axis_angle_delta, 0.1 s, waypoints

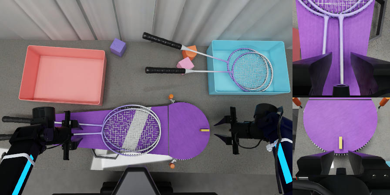R 311 -310 141, 1 49 -87, 100 0 1, 32. L 290 230 134, 2 -32 -95, -100 -4 -1, 31. Camera 307 -1 897, 17 -3 -98, 1 -100 3

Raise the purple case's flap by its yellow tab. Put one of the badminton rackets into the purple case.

right position: 0.0 -0.1 0.0; rotation: 0.49 -0.04 -0.87 0.4; gripper: 3.2
left position: 0.1 -0.1 0.1; rotation: -0.29 -0.89 -0.36 0.5; gripper: 3.2
